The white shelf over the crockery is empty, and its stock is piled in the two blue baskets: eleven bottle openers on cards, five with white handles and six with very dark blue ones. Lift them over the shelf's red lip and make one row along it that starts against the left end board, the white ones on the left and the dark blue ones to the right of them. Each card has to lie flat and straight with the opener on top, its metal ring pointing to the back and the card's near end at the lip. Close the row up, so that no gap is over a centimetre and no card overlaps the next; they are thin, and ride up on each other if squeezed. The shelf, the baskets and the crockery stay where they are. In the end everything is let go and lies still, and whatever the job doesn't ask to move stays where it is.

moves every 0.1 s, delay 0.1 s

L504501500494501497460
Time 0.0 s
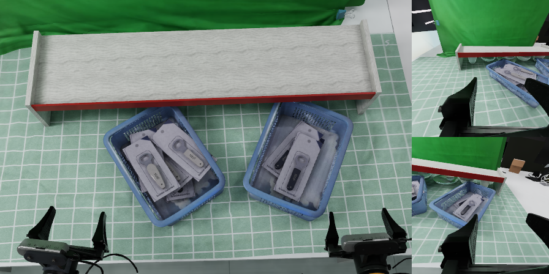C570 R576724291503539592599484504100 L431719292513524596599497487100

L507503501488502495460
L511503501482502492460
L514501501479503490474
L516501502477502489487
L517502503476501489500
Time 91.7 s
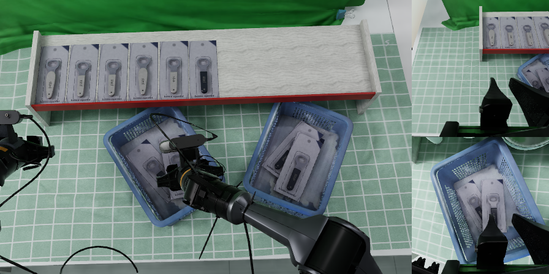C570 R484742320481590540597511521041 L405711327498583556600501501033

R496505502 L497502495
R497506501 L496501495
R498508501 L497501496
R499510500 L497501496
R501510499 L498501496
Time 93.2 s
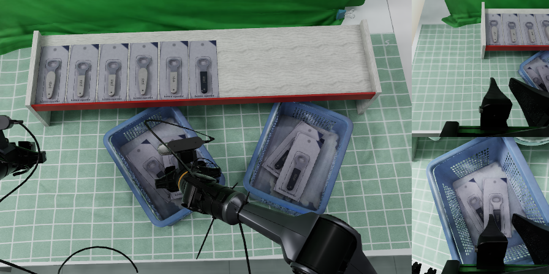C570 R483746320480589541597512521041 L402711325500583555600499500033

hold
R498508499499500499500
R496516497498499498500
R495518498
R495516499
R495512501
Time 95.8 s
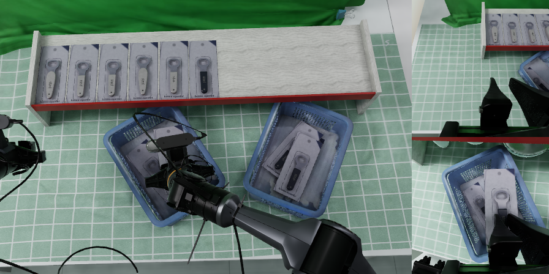C570 R480734319485589543598507520020 L401711325500583555600499500033

R504453513512504502500
R502468509508502502500
R500477506505501502500
R499481504504500503500
R498482503504500503500
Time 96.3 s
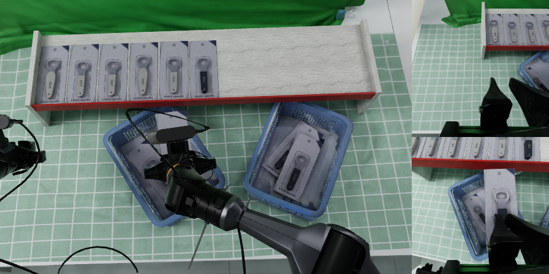C570 R481724322488585551599505516020 L401711325500583555600499500033

R498482503504500503500
R498482503504500503500
R499485503503500502500
R499490502
R500496501
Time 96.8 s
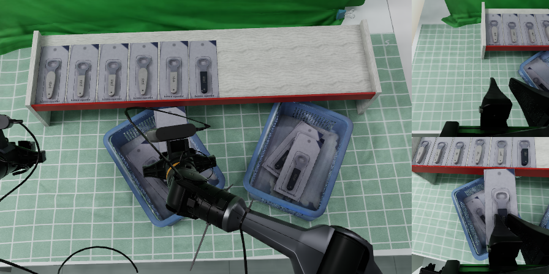C570 R481721323486583553598506516020 L401711325500583555600499500033

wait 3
R505500508
R510500516
R516499527500502499500
R521499535
R521500537499502500500
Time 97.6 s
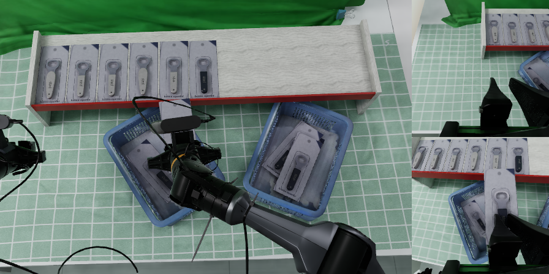C570 R484719328488583555599505515020 L401711325500583555600499500033

R521504538498502499500
R519505538498502499500
R520506538
R514507527498501499500
R514507527498501499500
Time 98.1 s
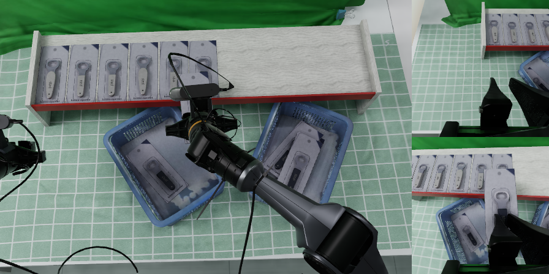C570 R494718344491583555599504511020 L401711325500583555600499500033

R516507531498502500500
R519507535498502499500
R517508528498502499500
R517509527497502499500
R517508530497502500500
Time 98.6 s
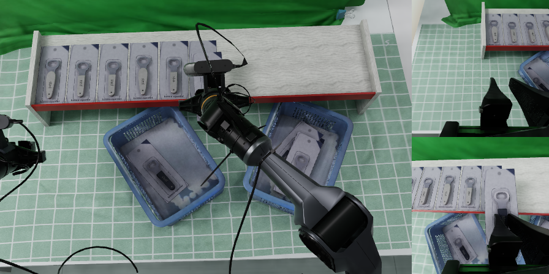C570 R500718356494583555600502508020 L401711325500583555600499500033

R518508535497502500500
R516508527497502500500
R515511524497502499500
R513512522496501499500
R512512521496501499500
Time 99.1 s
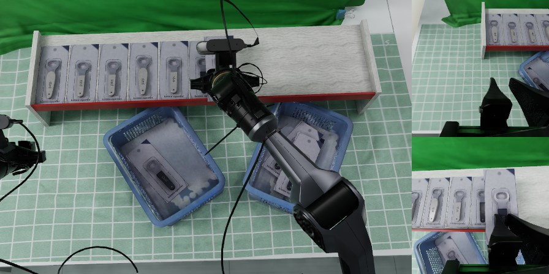C570 R507718368496584554600502505020 L401711325500583555600499500033

R512512519496501500500
R510511515497501500500
R507510511
R505512506497500500500
R504513504496500500500
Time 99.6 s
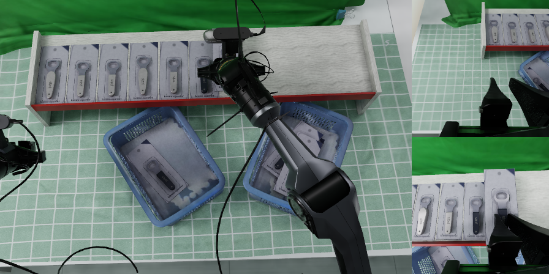C570 R511720375498585552600500503020 L401711325500583555600499500033

R503515502496500500500
R504515502496500500500
R504515502496500500500
R503514502497500500500
R502511502
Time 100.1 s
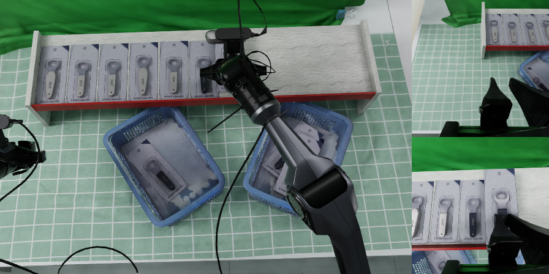C570 R512724376500587550600499503020 L401711325500583555600499500033

R501509501
R501508501
R501508501
R501508501
R501508501
R500507501
R499506501
R499504501
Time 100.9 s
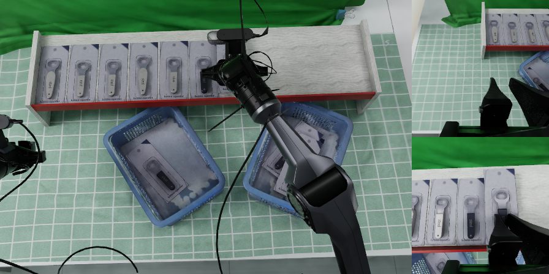C570 R513725376500588548600499502020 L401711325500583555600499500033

R499502501
hold
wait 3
R501501498499500500500
R503503496
R503502496
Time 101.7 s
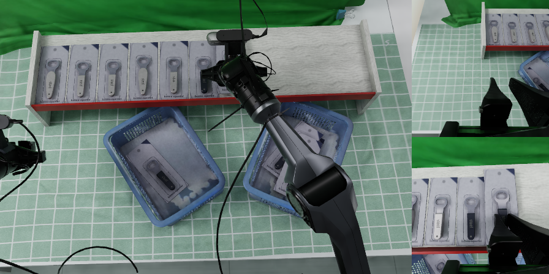C570 R513727376499588548600499503020 L401711325500583555600499500033

R503501496499500500500
R503497496
R502495497
R501496498
R501498499
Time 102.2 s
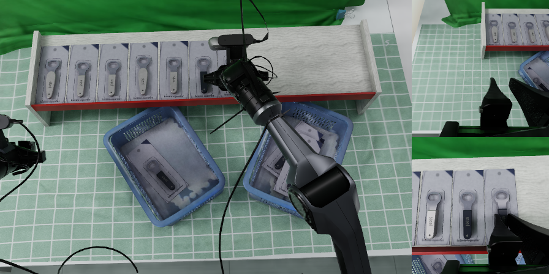C570 R514729374500589546600499503020 L401711325500583555600499500033

R501499499
R501499499
R501498498
R501498498
R501498498
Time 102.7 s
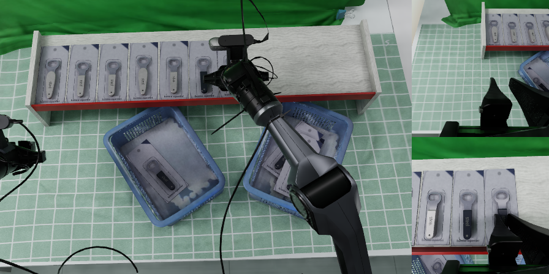C570 R514730374499588547600499504020 L401711325500583555600499500033

R501498499
R500498499
hold
hold
hold
hold
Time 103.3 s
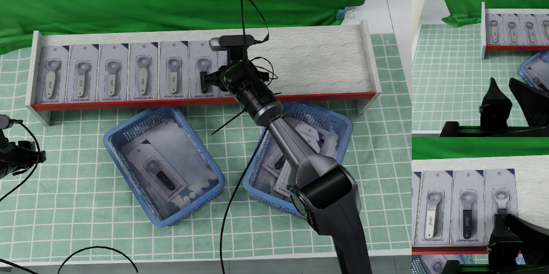C570 R514730374499588547600499503020 L401711325500583555600499500033

R500498499499500500514
R500498500499500500514
R500494500500500500508
R499492501
R499487501
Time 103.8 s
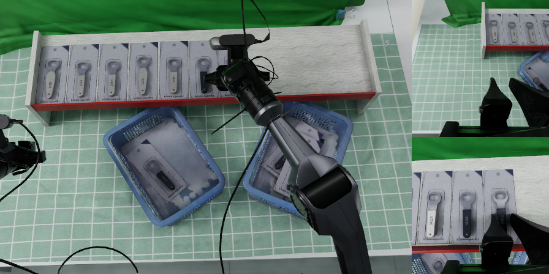C570 R514729374500589546600499502033 L401711325500583555600499500033

R499482500
R497480498502498501508
R495481495503497502508
R486487484502494502500
R477493475500491501500
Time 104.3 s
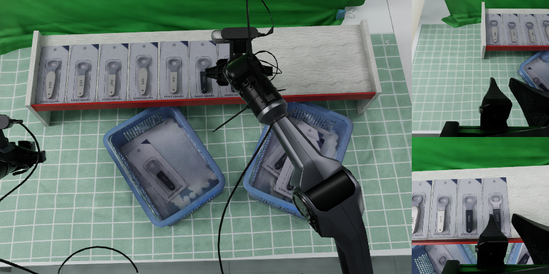C570 R515721373499587548600500502040 L401711325500583555600499500033

R472499472498489500500
R469502470498488500500
R469503468497488500500
R469503467497488500500
R469503466498488500500
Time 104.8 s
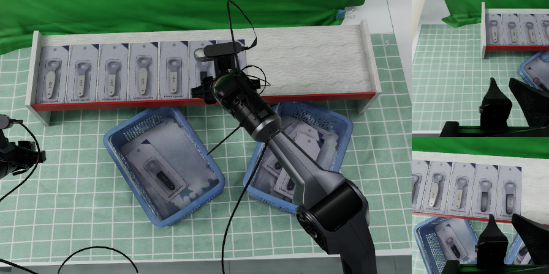C570 R505719361493589546599500516040 L401711325500583555600499500033

R469503466498487500500
R469503466499488500500
R469504466499487500500
R468506466499487501500
R469508467499488501500
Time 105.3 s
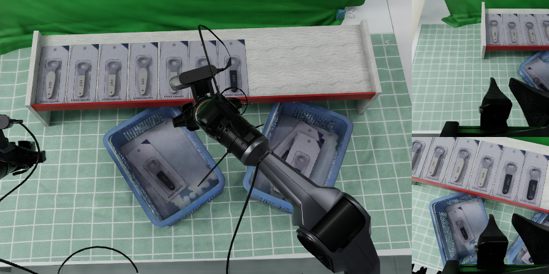C570 R494719346487590542595499531040 L401711325500583555600499500033

R470514468499488501500
R472520469499487501500
R477520475499489501500
R479525478499489501500
R479529479499490501500
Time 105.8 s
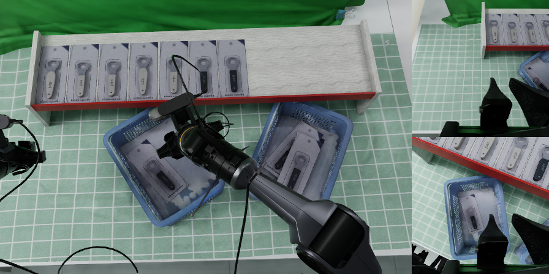C570 R484725333481591538589499546040 L401711325500583555600499500033

R482527482500491501500
R482530482500491500500
R482535482499490500500
R485533485499491500500
R487533486499492499500
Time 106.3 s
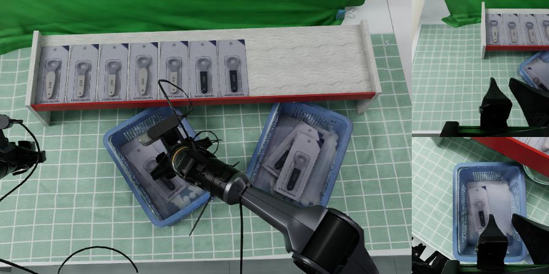C570 R478734326476591535583500556040 L401711325500583555600499500033

R488530487499493500500
R488527488499493500500
R490524489499494500500
R491521491499495500500
R493518493499497500500
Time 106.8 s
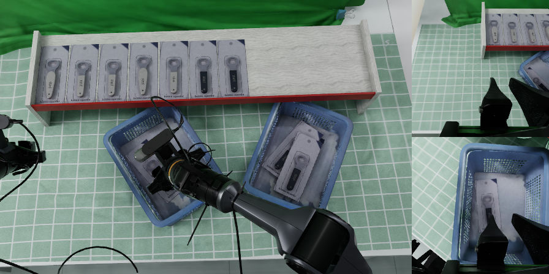C570 R475743321474591533578500562040 L401711325500583555600499500033

R494516494499497499500
R495516494499497499500
R495516493499497499500
R495516494499497500500
R496516494499497500500
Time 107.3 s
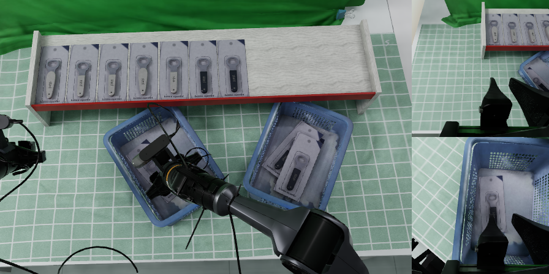C570 R473746319473591532577500564040 L401711325500583555600499500033

R497514495
R497512496
R498510497
R498509497
R498509497
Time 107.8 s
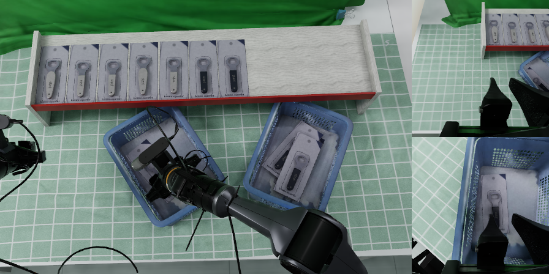C570 R473747319472591532576501565040 L401711325500583555600499500033

R498509497
R499508498
R500505499
R500502499
hold
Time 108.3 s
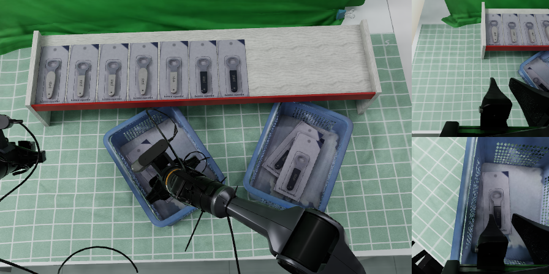C570 R472750318472591531575500566040 L401711325500583555600499500033

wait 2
R497506501500499499500
R494512503
R494514503
R494512504
R494509503
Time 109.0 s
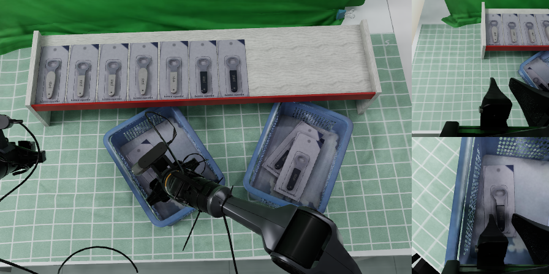C570 R472755318474592529574500567040 L401711325500583555600499500033

R496508503
R497504503
R499503502
R501503502500500499495
R501503501500500499495
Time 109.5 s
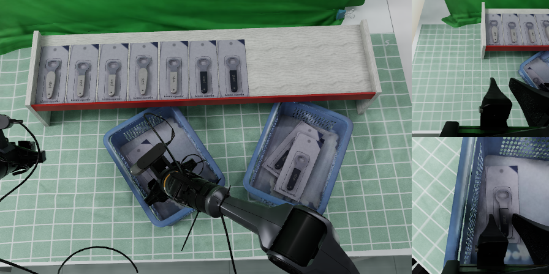C570 R470756318472591530574501567039 L401711325500583555600499500033

R501504501500500499491
R501504501500500499491
R501503501500500499491
R501503501499500499491
R501495500499500499491
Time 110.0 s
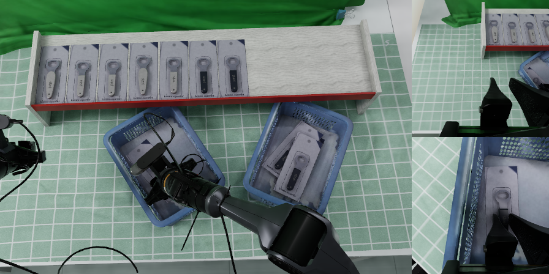C570 R470756319472591530574501567024 L401711325500583555600499500033

R502487500499500499491
R503475500499500499491
R503463501500500500495
R502453503501501501495
R499446505502501503495
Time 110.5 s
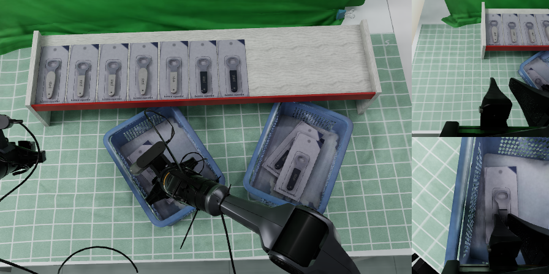C570 R472753318475593528574499567020 L401711325500583555600499500033

R500441505503504504505
R502439505504507505500
R503436505505513506500
R504433507507516507500
R504442506507514506500
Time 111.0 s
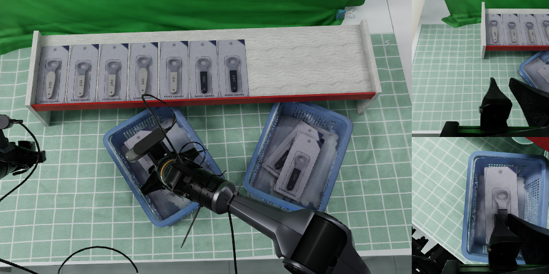C570 R472735320475591533580500560020 L401711325500583555600499500033

R503452505507511505500
R503468503505507503500
R502477502503503502500
R501481502503501502500
R501482502503501502500
